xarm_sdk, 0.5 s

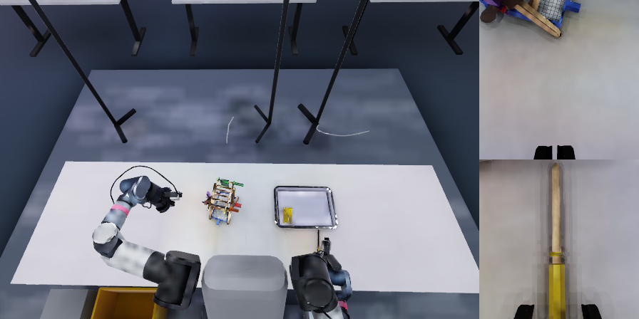R 156 -393 36, 50 -7 -87, -15 -99 0, 30. L 357 366 217, 1 -42 -91, -100 -1 0, 0. Camera -103 4 1400, 53 2 -85, 2 -100 -1
right.set_servo_cartesian([155.7, -392.5, 35.9, -179.8, -30.0, -8.8])
right.set_gripper_position(553)
left.set_servo_cartesian([357.1, 366.3, 216.8, 180.0, -25.0, -89.2])
left.set_gripper_position(0)

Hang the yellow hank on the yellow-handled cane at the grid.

right.set_servo_cartesian([158.4, -392.1, 26.9, -179.8, -30.0, -8.6])
right.set_gripper_position(565)
left.set_servo_cartesian([357.2, 366.2, 216.8, 180.0, -25.0, -89.2])
